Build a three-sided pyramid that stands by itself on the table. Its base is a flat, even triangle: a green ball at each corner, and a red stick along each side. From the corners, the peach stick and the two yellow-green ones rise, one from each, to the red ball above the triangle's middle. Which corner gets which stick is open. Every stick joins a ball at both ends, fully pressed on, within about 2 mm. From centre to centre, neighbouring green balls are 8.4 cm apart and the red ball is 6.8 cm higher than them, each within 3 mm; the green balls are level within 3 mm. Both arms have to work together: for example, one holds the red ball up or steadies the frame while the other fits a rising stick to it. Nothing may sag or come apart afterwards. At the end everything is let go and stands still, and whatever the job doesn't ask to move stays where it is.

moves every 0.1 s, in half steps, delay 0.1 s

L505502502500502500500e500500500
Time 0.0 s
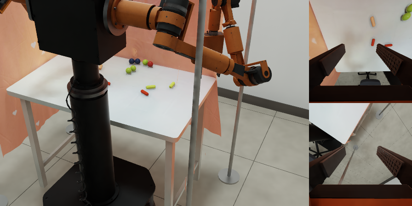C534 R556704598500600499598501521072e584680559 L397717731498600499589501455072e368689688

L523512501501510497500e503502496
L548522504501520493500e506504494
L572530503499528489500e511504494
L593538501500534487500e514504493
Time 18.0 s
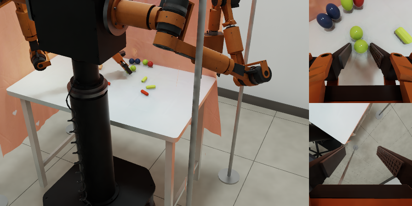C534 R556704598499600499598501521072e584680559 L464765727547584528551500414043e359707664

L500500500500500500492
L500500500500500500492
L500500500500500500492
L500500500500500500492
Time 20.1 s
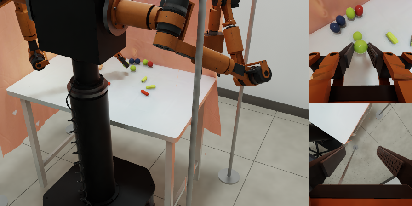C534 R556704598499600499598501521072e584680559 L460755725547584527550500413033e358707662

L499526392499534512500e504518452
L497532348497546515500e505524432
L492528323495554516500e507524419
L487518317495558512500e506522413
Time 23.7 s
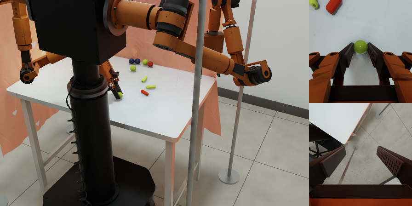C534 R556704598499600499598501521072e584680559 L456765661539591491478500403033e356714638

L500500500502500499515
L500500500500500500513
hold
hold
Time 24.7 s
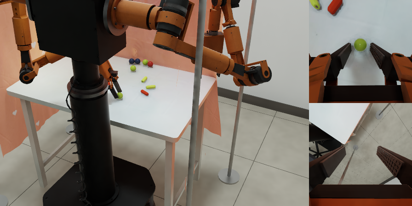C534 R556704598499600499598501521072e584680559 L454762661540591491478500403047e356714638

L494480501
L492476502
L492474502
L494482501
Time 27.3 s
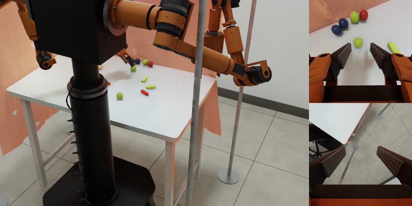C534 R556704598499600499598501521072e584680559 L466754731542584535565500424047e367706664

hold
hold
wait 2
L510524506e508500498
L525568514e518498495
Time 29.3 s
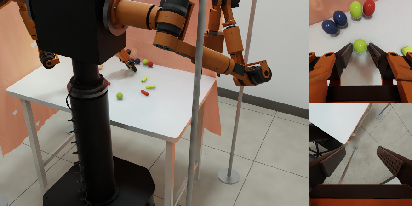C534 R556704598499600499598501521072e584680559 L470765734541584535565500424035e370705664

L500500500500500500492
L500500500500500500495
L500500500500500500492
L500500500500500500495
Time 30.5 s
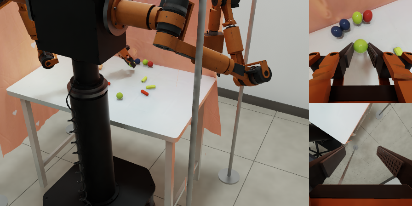C534 R556704598499600499598501521072e584680559 L468757733541584536566500424033e369705664

L494476494
L496488497e493498508
Le493498508
hold
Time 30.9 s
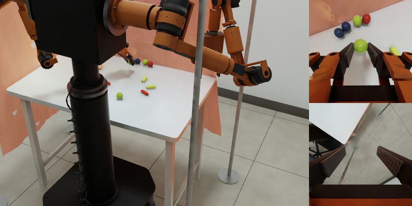C534 R556704598499600499598501521072e584680559 L467754731541584536565500424033e368705664

hold
hold
L502518436497506506500e504514464
L499544297491520516500e511538388
L491542201484526522500e515546327
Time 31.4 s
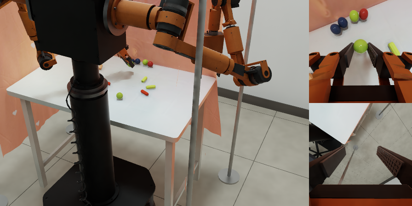C534 R556704598499600499598501521072e584680559 L467758714538587531560502420033e369707656

L484516260483518516500e512528351
L490500396491508505500e506508431
L497500481
hold
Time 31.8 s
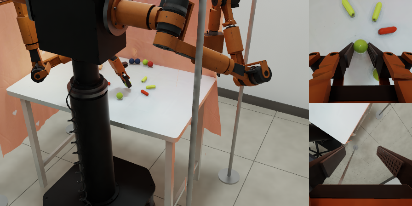C534 R556704598499600499598501521072e584680559 L465761682535591521553499415033e370712636

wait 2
L500504500
L498508501
L499508503
L499508503e488500529
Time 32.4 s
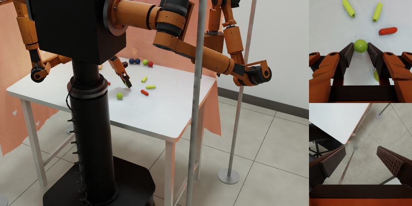C534 R556704598499600499598501521072e584680559 L466761683535591521553499415033e369712637

L500506500e486500533
L499506503
L499504503
L500504500
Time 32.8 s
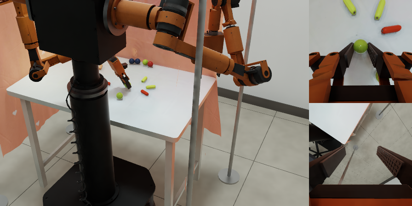C534 R556704598499600499598501521072e584680559 L465763683535591521553500415033e367712640

L499504498
L500506500e496500514
L500506500e497498515
L501504502
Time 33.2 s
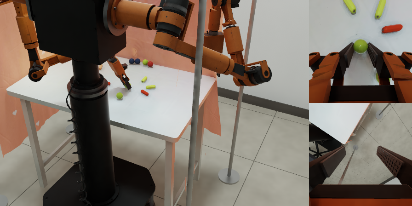C534 R556704598499600499598501521072e584680559 L465764683535591522553500415033e367712641

L500504500
L500504500
L500506500
L500506500
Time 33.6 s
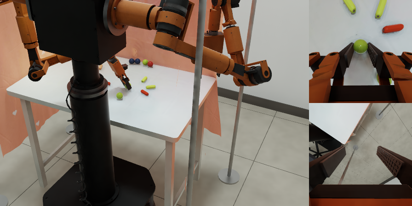C534 R556704598499600499598501521072e584680559 L465765683535591522553500415033e366712642

L500504500
hold
hold
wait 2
L499500498501500502515
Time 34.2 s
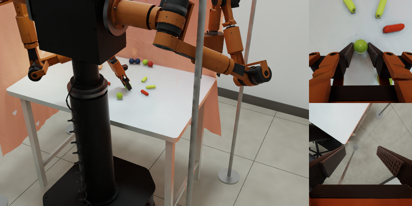C534 R556704598499600499598501521072e584680559 L465765683535591522553500415033e366712642

L500500500501500502515
L500500500500500500513
hold
hold
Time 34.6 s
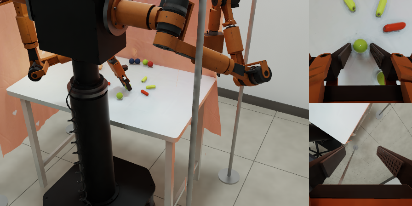C534 R556704598499600499598501521072e584680559 L465766683534591522553500415047e366712642

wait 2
L497488499
L494478497
L494474497
L495480498
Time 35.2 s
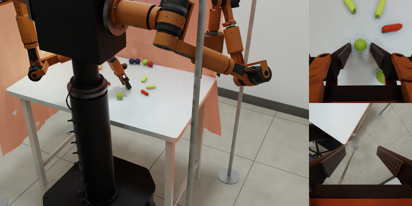C534 R556704598499600499598501521072e584680559 L464762683534591521553500415047e367712642

L495480498
L494476497
L493474495
L495480496
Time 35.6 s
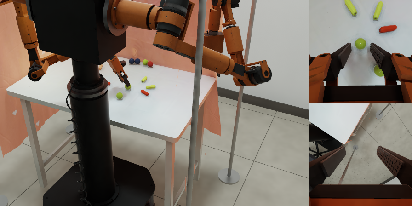C534 R556704598499600499598501521072e584680559 L462757682534592521553500415047e367712642

L499480498500500500495
L500474500500500500495
L500472500500500500495
L500472500
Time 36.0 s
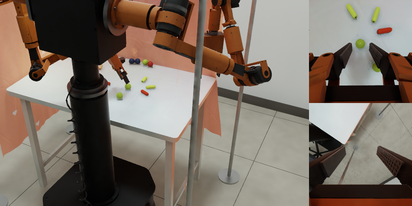C534 R556704598499600499598501521072e584680559 L462753682534592521553500415042e369712642

L500480500
L502492499
hold
hold
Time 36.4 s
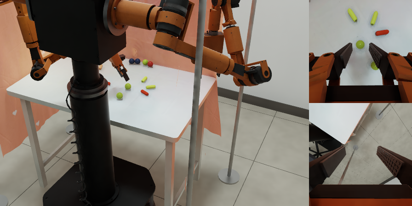C534 R556704598499600499598501521072e584680559 L462750681534592521553500415042e370711643

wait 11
L505504513502498499500e502498508
L523512549504494500500e511492530
L544518592508486498500e524482558
L554520632511480494500e528472578
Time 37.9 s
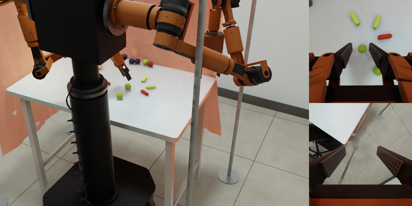C534 R556704598499600499598501521072e584680559 L468752691534590526558502418042e373709650

L555518659510478493500e532464590
L550512675509474491500e534454595
L539502676508472489500e533450591
L527494662508474489500e528450578
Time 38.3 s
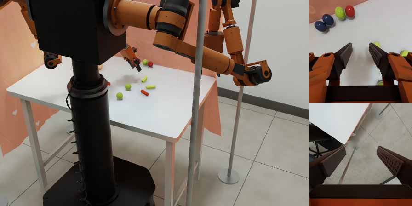C534 R556704598499600499598501521072e584680559 L478756726533586538572503431042e379701666

L516490629504480491500e520458559
L508490579501488493500e512474536
L502494530501494497500e503490514
L501498506
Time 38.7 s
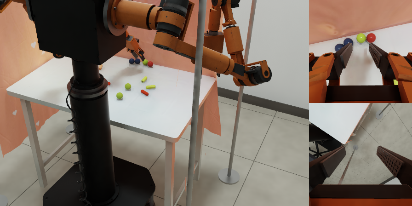C534 R556704598499600499598501521072e584680559 L480753745534584543579500439042e382695676

hold
hold
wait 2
L502524499499496498500e502504492
L506566494499490498500e513508477
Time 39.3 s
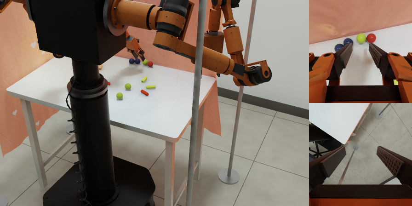C534 R556704598499600499598501521072e584680559 L480755745533584544580500440042e383695675

L506576490500492500500e518508475
L505538493e510504485
L502506499
hold
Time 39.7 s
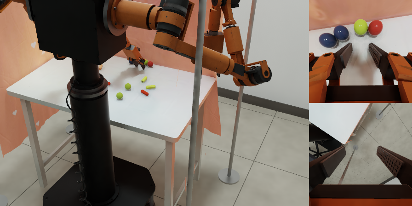C534 R556704598499600499598501521072e584680559 L480766743531584544582500443042e385696672

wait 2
L501498502
L503494505
L504494507
L505498504
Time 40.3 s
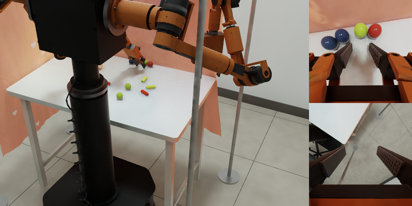C534 R556704598499600499598501521072e584680559 L481764744531584545582500443042e385695673

L504500503e498488522
L505500504e495488525
L502500508
L503500505
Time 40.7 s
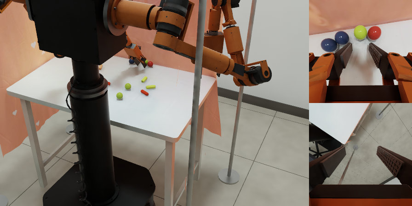C534 R556704598499600499598501521072e584680559 L482764745531584545582500443042e385694676

L502498504
L502498504
L505500504e500490518
L505502504e500488521
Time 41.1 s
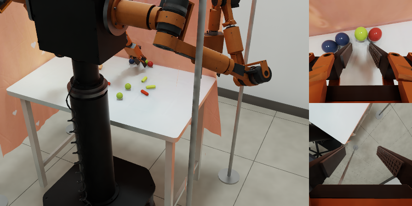C534 R556704598499600499598501521072e584680559 L483764745531584544582499443042e385693677

L501498506
L501500506
L503500505
L504500503
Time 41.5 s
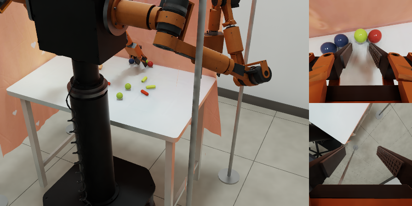C534 R556704598499600499598501521072e584680559 L483765747531584545582500443042e385691679

L504500503
L503500505e501490515
L503500505e501488515
L503498505
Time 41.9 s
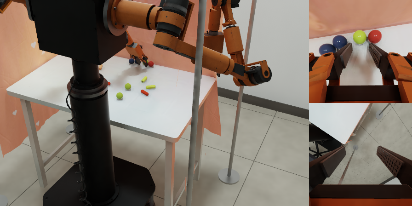C534 R556704598499600499598501521072e584680559 L484764748531584545582500443042e386690680

L503498505
L503500505
L504500503
L504500503
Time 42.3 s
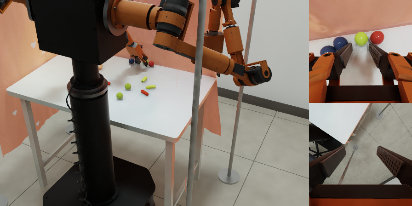C534 R556704598499600499598501521072e584680559 L484764749531584545582500443042e387689682

L505500504
L503500505
L503500505
L504500503
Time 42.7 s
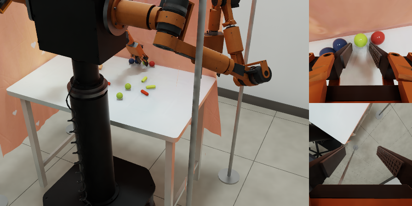C534 R556704598499600499598501521072e584680559 L485765749531584545582500443042e387688682

L504498503
L503498505
L503500505
L505500504
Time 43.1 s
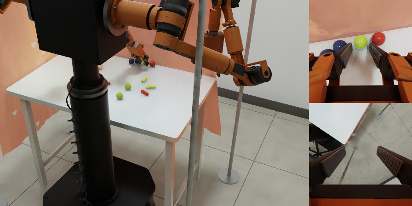C534 R556704598499600499598501521072e584680559 L485765750531584545582500443042e388688682

L505500504
L504498503
L501500502
L502500504e501492511
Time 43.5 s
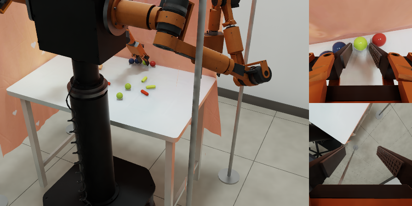C534 R556704598499600499598501521072e584680559 L486764751531584545582500443042e389687683

L502500504e501490511
L504498503
L502500504
L502500504
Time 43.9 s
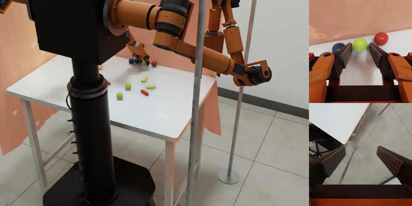C534 R556704598499600499598501521072e584680559 L486764752531584545582500443042e389686684

hold
L504500503
L504500503
hold
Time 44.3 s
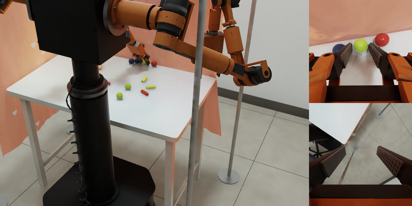C534 R556704598499600499598501521072e584680559 L487765752531584545582500443042e390685684

L502498504
L502500504
hold
hold
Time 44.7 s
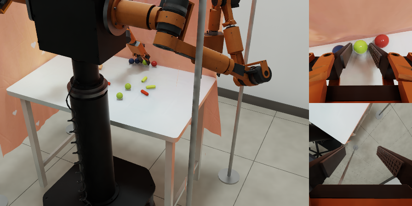C534 R556704598499600499598501521072e584680559 L487765753531584545582500443042e391685684

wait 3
L501500502500500500495
L501500502500500500495
L500500500500500500492
L500500500500500500492
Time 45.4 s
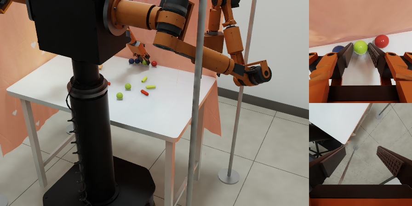C534 R556704598499600499598501521072e584680559 L487764753531584545582500443035e391685684

L500500500500500500492
L500500500500500500492
L500500500500500500495
L500500500500500500495
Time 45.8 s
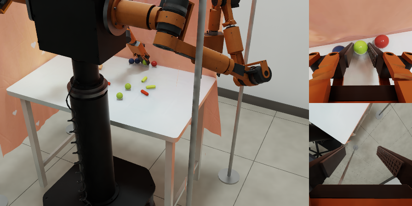C534 R556704598499600499598501521072e584680559 L487764753531584545582500443034e390685684

L496488497500500500506
L494478492
L494474492
L493476495
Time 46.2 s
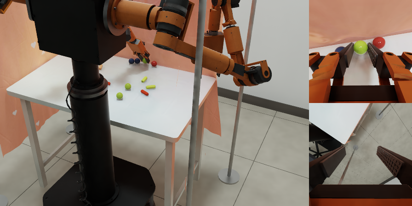C534 R556704598499600499598501521072e584680559 L487760752532584545582500443034e389685685

L494476492
L494474492
L494474494
L494478494
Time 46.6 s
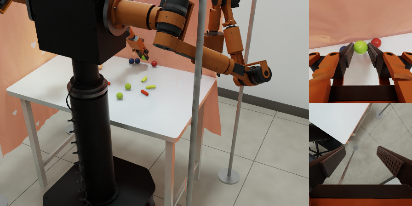C534 R556704598499600499598501521072e584680559 L486755751532584545582500443034e387686686

L496476497
L498474501
L500472500
L501470502
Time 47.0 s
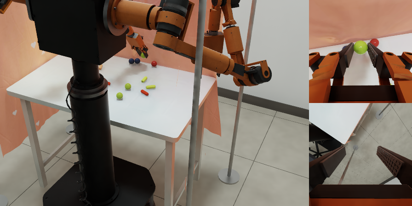C534 R556704598499600499598501521072e584680559 L485750750531584545582500443034e386685686

L501482502
L500482500
L498476501
L498472501
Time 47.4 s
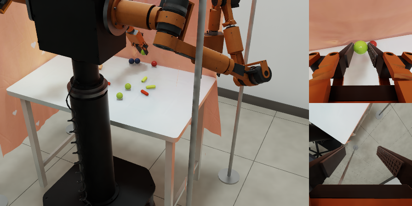C534 R556704598499600499598501521072e584680559 L485745750531584545582500443034e386684688

L500470500
L500480500
L500494500
hold
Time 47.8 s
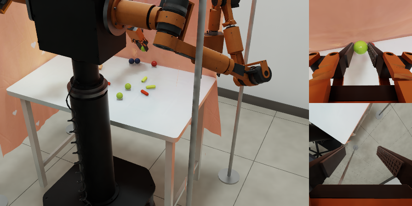C534 R556704598499600499598501521072e584680559 L485741750531584545582500443034e386683688

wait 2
L498502496499502503500e499502498
L489512483497508504500e491510496
L477522465494516506500e475520491
L466530448489524508500e466528486
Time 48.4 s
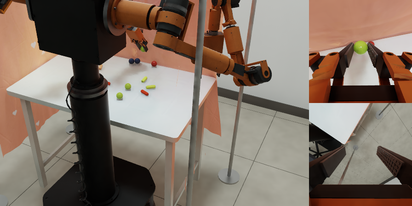C534 R556704598499600499598501521072e584680559 L483743746532585541578501437034e384686687

L459532436487532509500e457534482
L453530428488536507500e450538479
L447528422489538506500e444538475
L447522422489540506500e446536474
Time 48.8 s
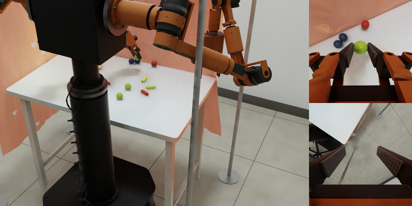C534 R556704598499600499598501521072e584680559 L474749731536590525558499418034e375692684

L449516425490540503500e450532474
L453510432493538499500e451528476
L458506441495532498500e457522478
L468502456497524499500e468516483
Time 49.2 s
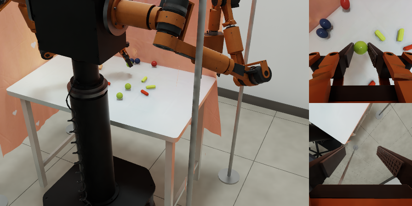C534 R556704598499600499598501521072e584680559 L464751717540591509532495405034e365698679

L482500474498514501500e484508491
L493500490e494502497
hold
hold
